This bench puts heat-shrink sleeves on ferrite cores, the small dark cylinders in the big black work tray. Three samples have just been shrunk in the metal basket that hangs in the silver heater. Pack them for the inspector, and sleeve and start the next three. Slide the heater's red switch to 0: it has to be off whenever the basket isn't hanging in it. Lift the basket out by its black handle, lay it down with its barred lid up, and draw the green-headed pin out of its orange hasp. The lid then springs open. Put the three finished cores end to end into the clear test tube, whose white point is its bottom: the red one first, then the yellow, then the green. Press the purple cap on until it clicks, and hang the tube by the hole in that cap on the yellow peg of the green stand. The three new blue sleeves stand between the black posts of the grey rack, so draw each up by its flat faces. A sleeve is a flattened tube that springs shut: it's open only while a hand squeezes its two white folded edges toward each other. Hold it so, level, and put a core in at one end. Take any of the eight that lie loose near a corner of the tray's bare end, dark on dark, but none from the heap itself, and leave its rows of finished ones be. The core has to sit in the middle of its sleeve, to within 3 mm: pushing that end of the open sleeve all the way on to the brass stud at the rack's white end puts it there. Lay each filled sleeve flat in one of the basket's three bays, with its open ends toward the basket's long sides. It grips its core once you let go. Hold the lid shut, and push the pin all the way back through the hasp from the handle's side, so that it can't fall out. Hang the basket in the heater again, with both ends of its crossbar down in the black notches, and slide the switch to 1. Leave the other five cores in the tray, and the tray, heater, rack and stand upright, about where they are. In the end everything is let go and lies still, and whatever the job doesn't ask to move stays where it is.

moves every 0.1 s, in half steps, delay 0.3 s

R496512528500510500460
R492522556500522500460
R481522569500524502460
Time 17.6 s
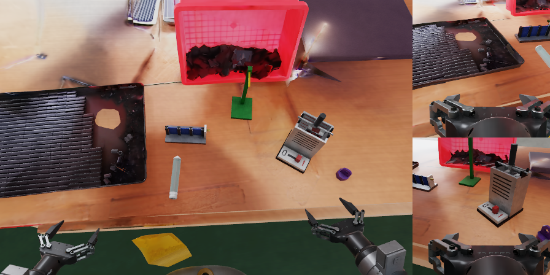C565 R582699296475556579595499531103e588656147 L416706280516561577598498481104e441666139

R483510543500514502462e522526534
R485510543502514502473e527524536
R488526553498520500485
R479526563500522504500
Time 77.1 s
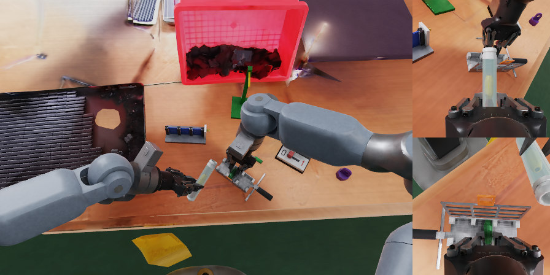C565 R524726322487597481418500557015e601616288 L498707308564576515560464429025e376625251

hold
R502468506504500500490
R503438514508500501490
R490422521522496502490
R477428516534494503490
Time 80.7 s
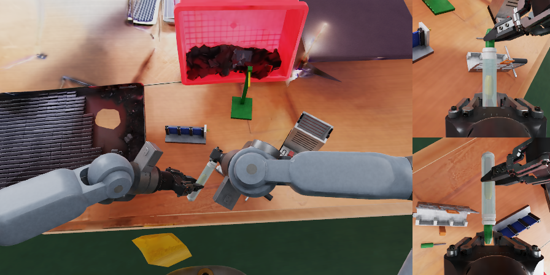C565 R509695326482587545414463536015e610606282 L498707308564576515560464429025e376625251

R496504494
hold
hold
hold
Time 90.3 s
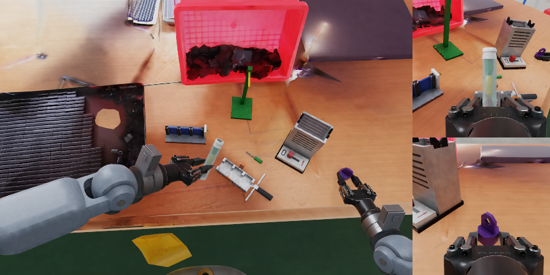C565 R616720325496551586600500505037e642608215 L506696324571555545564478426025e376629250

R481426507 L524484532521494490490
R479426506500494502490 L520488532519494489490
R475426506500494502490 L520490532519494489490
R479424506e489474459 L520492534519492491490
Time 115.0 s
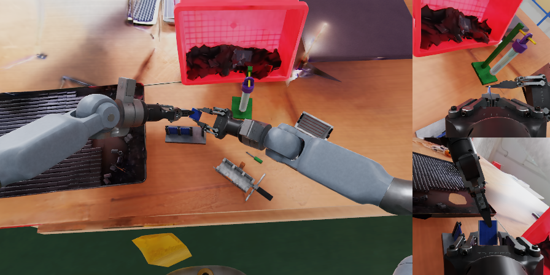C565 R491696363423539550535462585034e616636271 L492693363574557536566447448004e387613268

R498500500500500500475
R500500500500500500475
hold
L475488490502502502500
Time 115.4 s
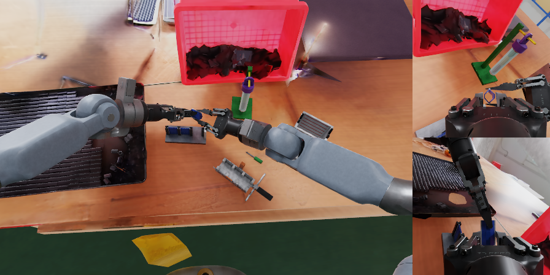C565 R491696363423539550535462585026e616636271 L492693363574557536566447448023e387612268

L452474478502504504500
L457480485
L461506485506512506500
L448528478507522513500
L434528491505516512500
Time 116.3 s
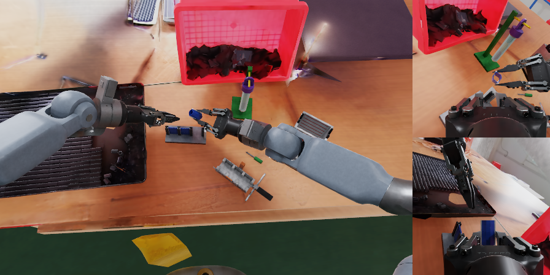C565 R491696363423539550535462585026e616636271 L478693357574561528561456435023e383609263

R505502486496490478490 L435526487511522515500
R501492490500488480490 L438522491507518513500
R501490492499488482490 L438524491507518513500
R503502482496488478490 L435528489509522515500
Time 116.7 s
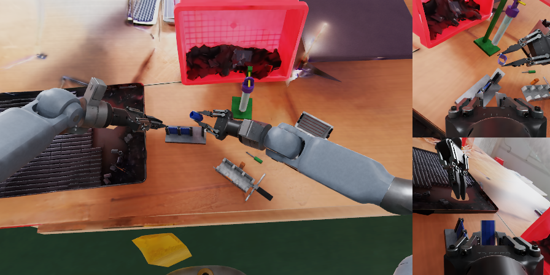C565 R493698361425547546530461587026e616634272 L465698353572567520552467421023e382608262

R501494488498490480490 L443524490507516513500
R499492488500488480490 L442522492507516511500e494510496
R501498486498486478490 L435526485509522513500e494514494
R499494490497490482490 L439526489507516511500
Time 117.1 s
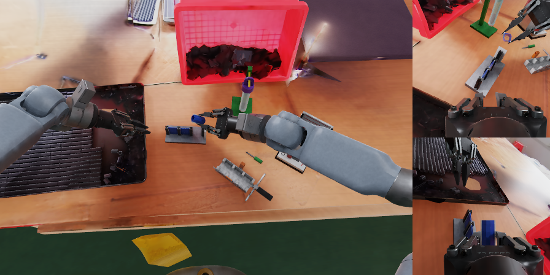C565 R494698359429558540518460590026e616628275 L453703350568572514543476413023e382607262

R501496492498490480490e487486515 L443524490507518511500
R505502486498488476490e483482519 L435528485509522515500
R501494492499490482490 L441528487507518513500
R503494492498490480490 L443524486507518513500
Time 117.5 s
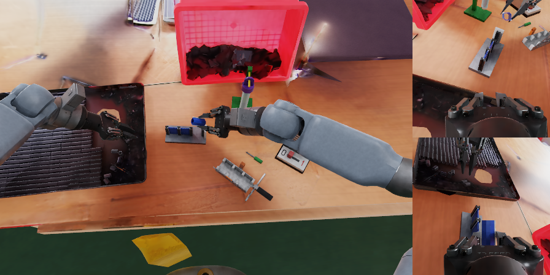C565 R495698356435568533506461592026e614624277 L444706348565576509533483407023e382608261

R507500488496488476490 L435528485509522515500
R502494494500490480490 L445524486507518513500e494514494
R504496496499492484490 L451520490507516511500e494514494
R505500492497492484490 L457518489506514506500
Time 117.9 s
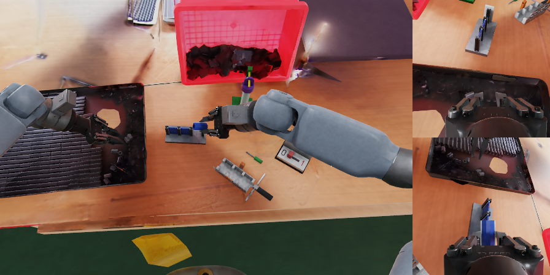C565 R496699352444579526493464593026e610620281 L432711345558581504519492402023e382608262

R502498496499492486490 L457518489503512508500
R500496498501494488490 L463518489503510508500
R502498498501496490490 L471514492504508506500
R500498500500496494490 L480510494
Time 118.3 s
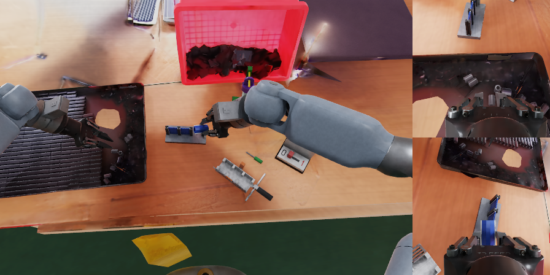C565 R497699350452585521483468593026e606615285 L423715343553585502507498400023e381610261

R504500496499492488490 L488506497
R507500492498490480490 L494504498
R500496494498490480490e460458523 L494504498
R502496496497490482490e462458519 L494504498
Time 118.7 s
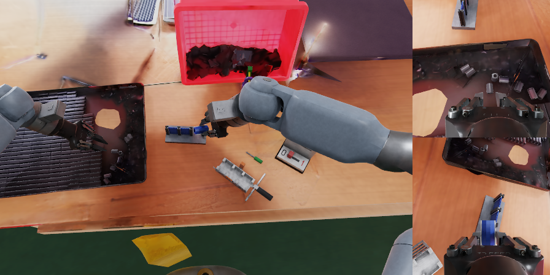C565 R498700349459589518476471593026e602611287 L419717341550586501502500400023e381610261

R506498494497490482490 L496504500
R504498494499492482490 L496502500
R504498496499494486490
R502498500501496492490
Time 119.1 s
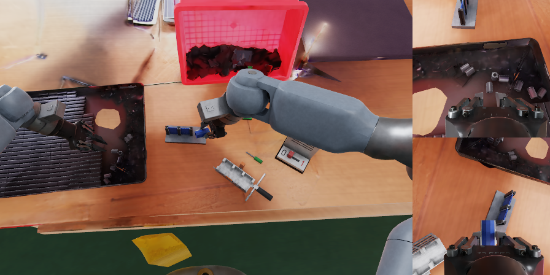C565 R498700347469594513467477591026e597606291 L419717341550587501502500400023e381610261

R502498504
hold
hold
hold
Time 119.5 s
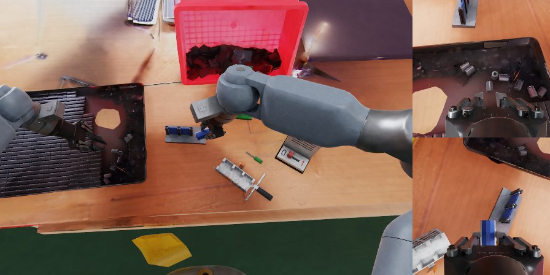C565 R499700346476596511462480590026e592602293 L418717341550587501502500400023e381610261

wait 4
L506512496
L512522495500496500500
L515524493
L512518495
L510514501
L512512501
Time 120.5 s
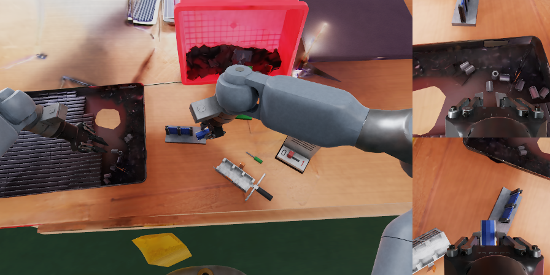C565 R499700346477597512462480590026e592602293 L420720341550587502504500400023e381611261

L510508503
L508508501
L510508503
L510510501
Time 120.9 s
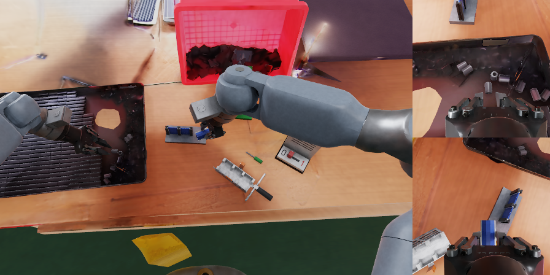C565 R499700346477597512462480590026e592602293 L421723340550587502504500400023e381612261

L510510503
L506506502
L506500502
L504498502
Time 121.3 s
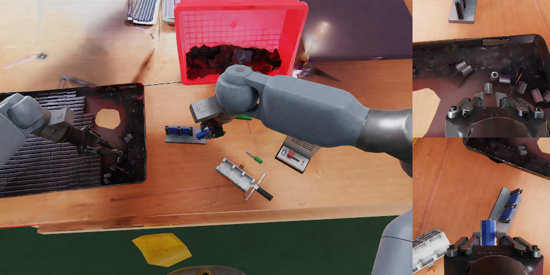C565 R499700346477597512462480590026e592602293 L422724340550587502504500400023e382612262

L504498502
L504498502
L504498502
L504498502
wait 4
L500500500500498500477
L500500500500498500477
L500500498500500500486
L496500500500500500488
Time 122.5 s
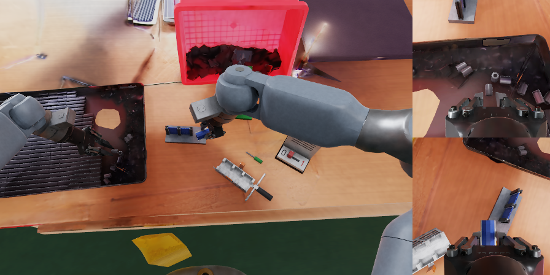C565 R499700346477597512462480590026e592602293 L422725341550587502505500400014e382613262

L498500500500500500488
L498500500500498500488
hold
hold
L504470500
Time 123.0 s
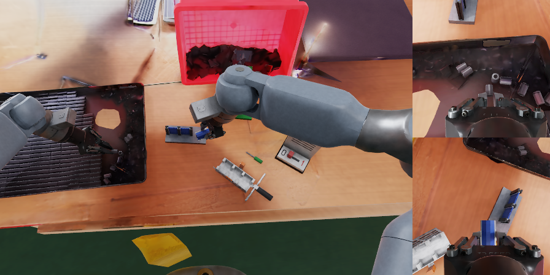C565 R499700346477597512462480590026e592602293 L422725341550587502505500400012e382612262

L508440501504500500490
L534440503516494499490
L560458497524490498490
L563476483518496497490
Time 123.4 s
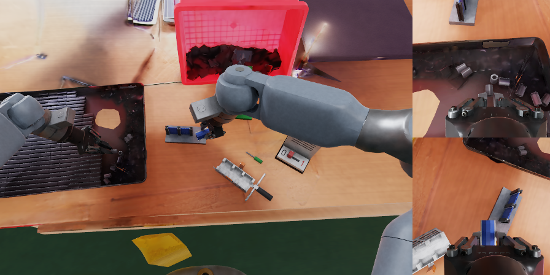C565 R499700346477597512462480590026e592602293 L422721340550587503505500400012e380611260

L567478485520496498490e470508448
L571478491526490500490e468516441
L565484485520494498490
L572484481520496498490
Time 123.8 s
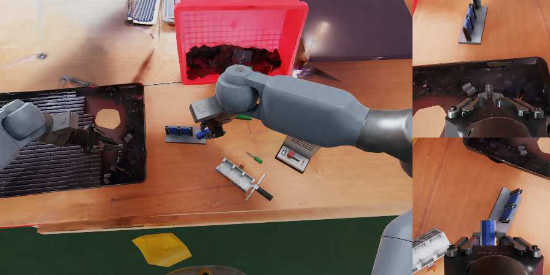C565 R499700346477597512462480590026e592602293 L432713342548585521513517402012e373607249

L567482491526490498490
L563486483518494497490
L565486483518494499490
L567480493528490500490
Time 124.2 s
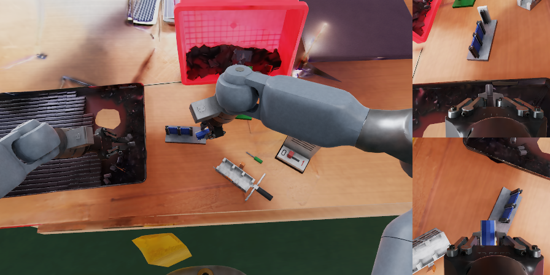C565 R499700346477597512462480590026e592602293 L443709341546579540521535409012e370609241

L564488481520494498490e495524488
L564488479518494497490e498528496
L565480493526490498490
L563486485520494500490
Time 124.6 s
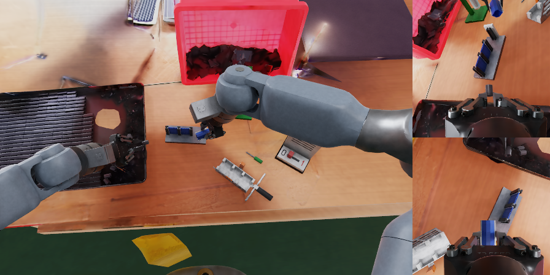C565 R499700346477597512462480590026e592602293 L454706340544572553526547416012e368611238

L565488483520494500490
L569480491526490498490
L565490483518496497490
L561492489512498499490
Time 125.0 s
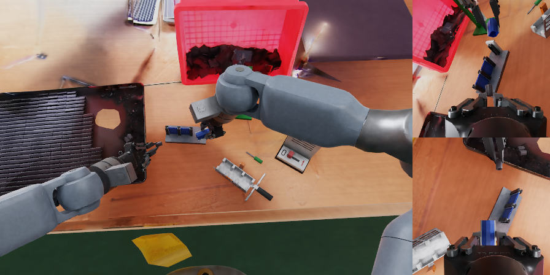C565 R499700346477597512462480590026e592602293 L465702340538560570532562429012e370616241

L554490502514494501490
L558492498512496499490
L540496497508498499490
L530498502
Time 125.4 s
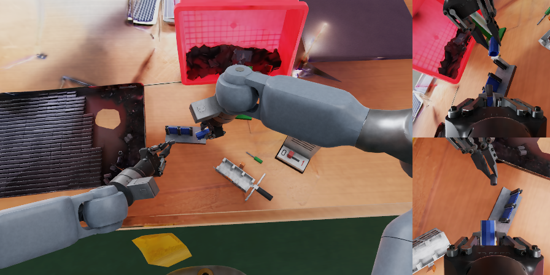C565 R499700346477597512462480590026e592602293 L475699339536552578535570438012e373621247

L528500506
L523500510
L517500507
L514500505e516488525
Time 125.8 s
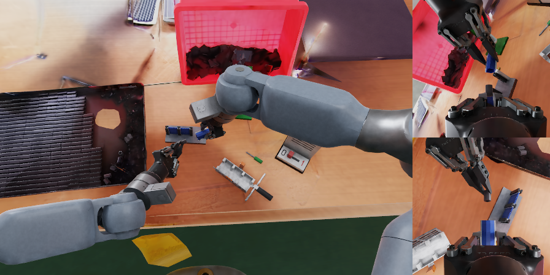C565 R499700346477597512462480590026e592602293 L483699339535547581537573442012e377626254

L512500505e516482527
L512496507
L510498505
L512500505
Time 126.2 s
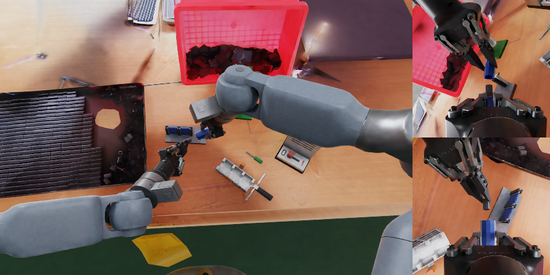C565 R499700346477597512462480590026e592602293 L487699341535547581537572442012e380626258

L508500505e514486521
L504500502e511484517
hold
hold
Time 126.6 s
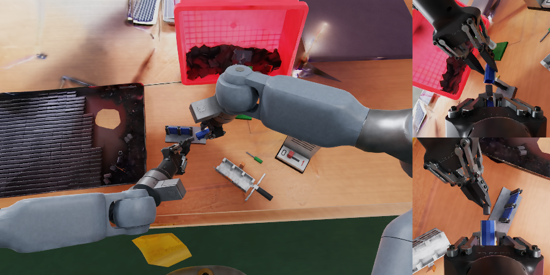C565 R499700346477597512462480590026e592602293 L489699342535547581537572442012e382624261

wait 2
L506498504502498500490
L512496507
L514498505
L512500505e516484521
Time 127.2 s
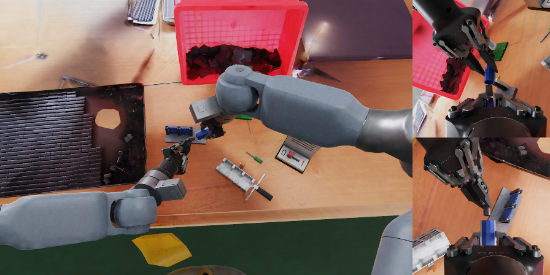C565 R499700346477597512462480590026e592602293 L489698342534547582537573443012e384623263

L506502502e513484517
L504498502
L504500502
L504502502
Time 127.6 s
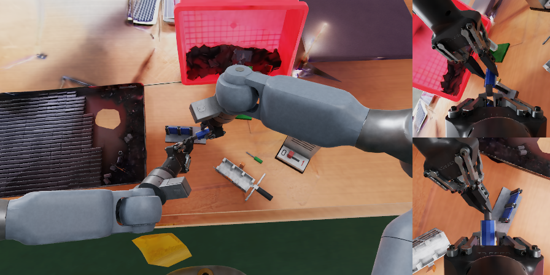C565 R499700346477597512462480590026e592602293 L491698343534547582537573443012e386622266

L504506500
L504506500e511484515
L502504500e513478517
hold
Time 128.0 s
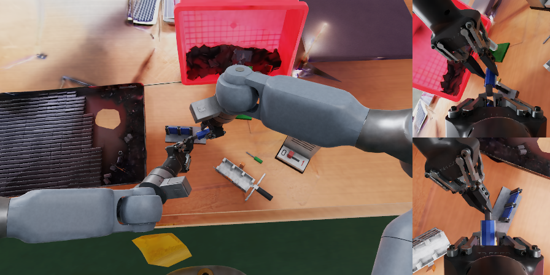C565 R499700346477597512462480590026e592602293 L491699343534547582537573443012e387621267

L504500500
L508498503498500502490
L506498500e518476521
L506498502497498510490e530464530
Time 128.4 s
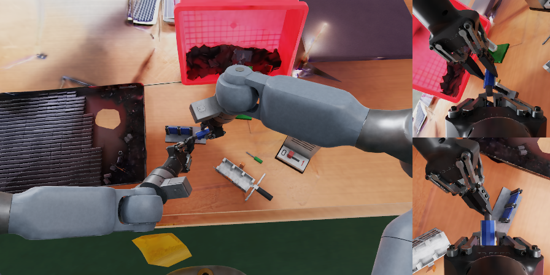C565 R499700346477597512462480590026e592602293 L491699344534546582537573443012e388619269

L506498502495496516490
L508498501495498514490
L508498499495500510490e532464527
L506498498e525466520
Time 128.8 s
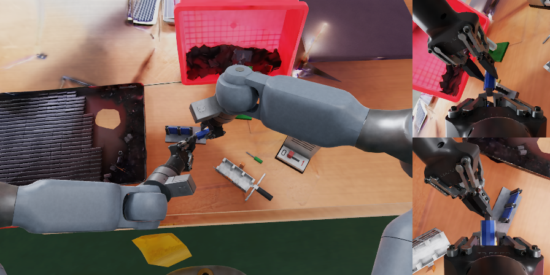C565 R499700346477597512462480590026e592602293 L492699344531550581535574442012e392614273

hold
hold
hold
L502498500500500500514
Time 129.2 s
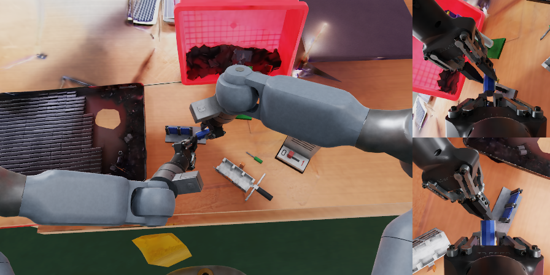C565 R499700346477597512462480590026e592602293 L493699344527554580531574440012e397609277

L502498500500500500510
L502500500500500500508
hold
hold
hold
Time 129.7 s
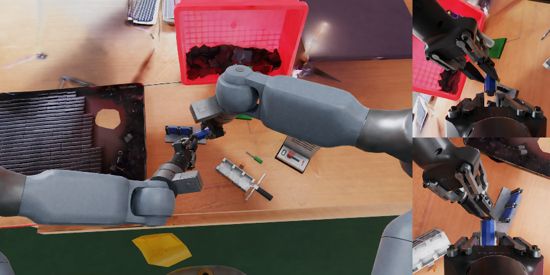C565 R499700346477597512462480590026e592602293 L493698344527553580531574440021e397609277

hold
L477496484
L456492469
L436496471490504501500
L431498481480508502500e456416447
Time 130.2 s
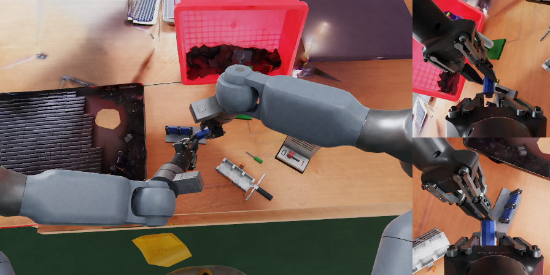C565 R499699346477596512462480590026e592602293 L493698343527553580531574440021e395607275

L446490500488504503500e480424466
R521512516502516500490e508494495 L459494517484506503500
R542524529504532502490e521504492 L458508525470512504500
R556532534506538500490 L444496552469512506500
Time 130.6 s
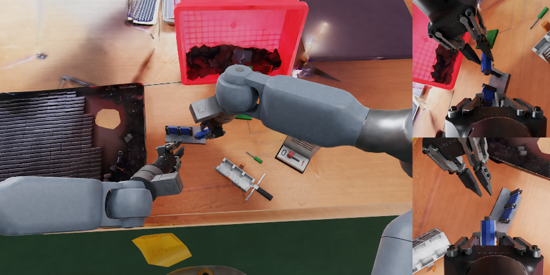C565 R499700346477597512462480590026e593602292 L481697339529561574528569433021e388598267

R552534530504538500490 L444496554469512506500
R544536525504536502490 L446498552469510506500
R546538530506536502490 L446498554469510506500
R531550518502524500490 L446500554469512506500
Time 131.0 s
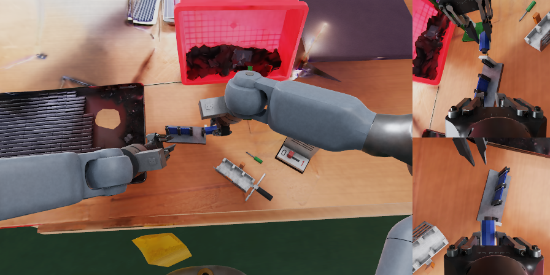C565 R508705353480596521486476596026e596603291 L474700342535578552518549415021e388587264

R515552513502510498490 L444502556469510506500
R502534504e481494509 L461500543484504505500
R502514498e479472506 L465502535486504505500
R501494508 L468508522478508504500
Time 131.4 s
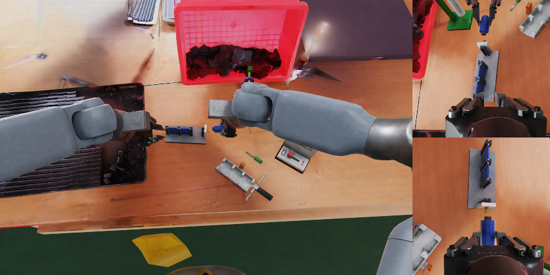C565 R514714358483595527503473596026e596603291 L466701349537589527507527404021e394583268

R502496506 L465502535482506503500e529524534
Re484472505 L474500528492502501500e513520519
Re478464504 L480502521492502501500
R504496504 L487502515490504501500
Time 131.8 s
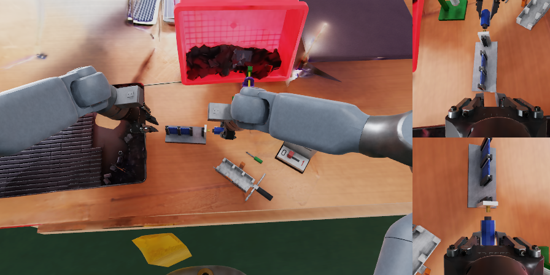C565 R514715357483595527504473596026e593601292 L462702353536592515502515401021e400584273

L484500521492502501500
Re476466504 L485500517492502501500
Re467456506 L489500513494502502500
R502496504 L489500515494502502500
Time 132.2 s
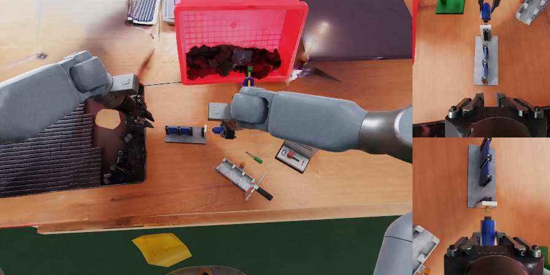C565 R514715358483595527504473596026e591597293 L458702356535593506499507400021e404587278

L489500513494502502500
L489500513494502502500
Re474468504 L493500510
Re474470502 L497500508
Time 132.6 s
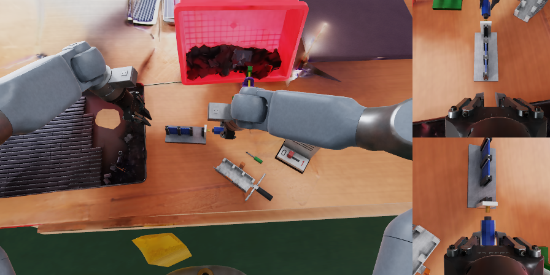C565 R514715357483595527503473596026e588593293 L456702358534594500496501400021e408590281

R502496504
hold
hold
hold
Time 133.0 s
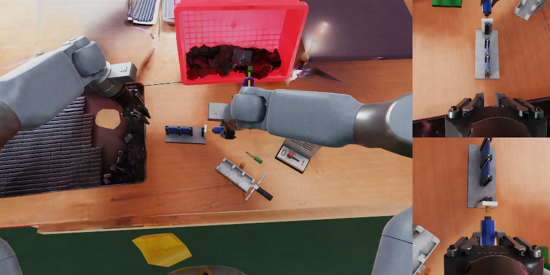C565 R514715357483595527503473596026e586590293 L455703359534594498496500400021e410591282

hold
hold
hold
hold
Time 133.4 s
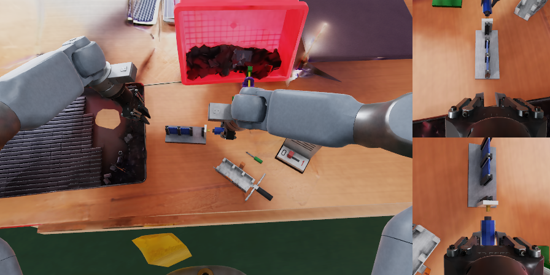C565 R514716357483595527504473596026e585590293 L455703359534594498496500400021e410591282

hold
R488502501
R480504500
R482504499
R488502499e467480506
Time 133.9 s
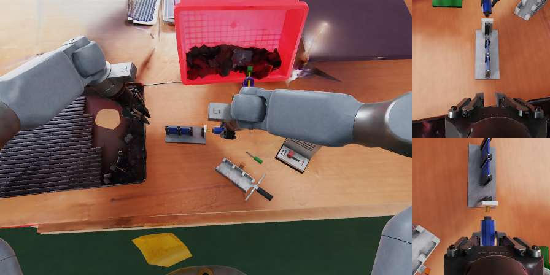C565 R514715357483595527504473596026e585590293 L455702359534594498496500400021e410591282

R488500501e462474505
R490498505
R492500505
R490502501
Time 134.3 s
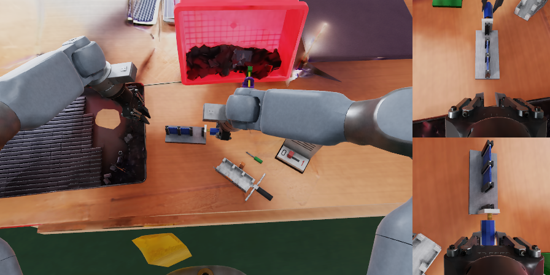C565 R510716357483595526504474596026e581589294 L455702359534594498496500400021e410591282

R488502501e474488504
R490502499e472484502
R498498504
R498498502
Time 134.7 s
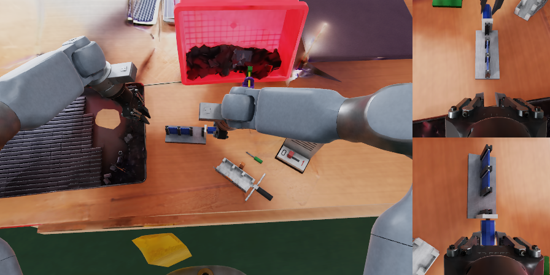C565 R507716357483595526504474596026e577586295 L455702359534594498496500400021e410591282

hold
hold
hold
hold
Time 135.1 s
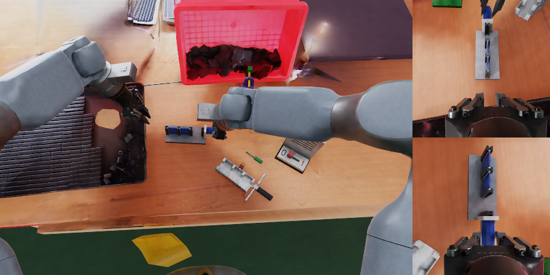C565 R507716358483595527504473596026e575585295 L455702359534594498496500400021e410591283

R514498497500498500490 L528506498
R531498492498494498490 L558510498
R537500491498494496490 L561512493
R523502482496486494490 L559514492
R512504469494476494490 L561516495
R508502475494478494490 L559514490e513516511
R510504473495478492490 L557514492e509520509
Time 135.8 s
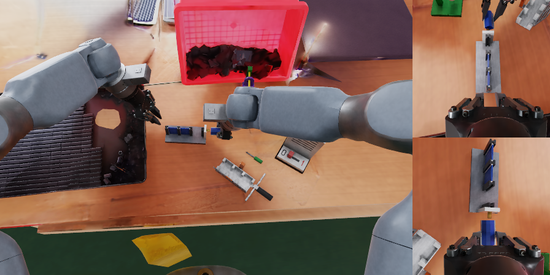C565 R512716355483595524497475597026e576583294 L465704360534594499496500400021e414592284

R510502471495474492490 L561514495
R510502475497480492490 L557512494
R512502471495476492490 L529506494
R511502461493468489490e508502499 L502504498
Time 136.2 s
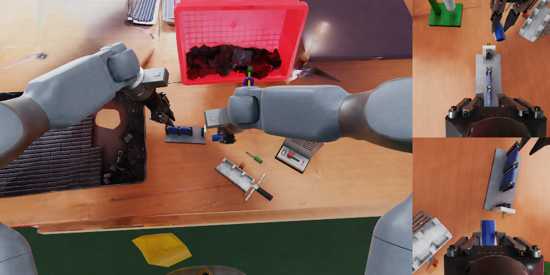C565 R512716350484597518479479595026e575580293 L478707359534594499496500400021e417594287

R515502461493466489490e512504499 L496502500
R509504459493468491490 L496502498
R511504457493466489490 L496502500
R511502459493466487490 L496502500e490508497
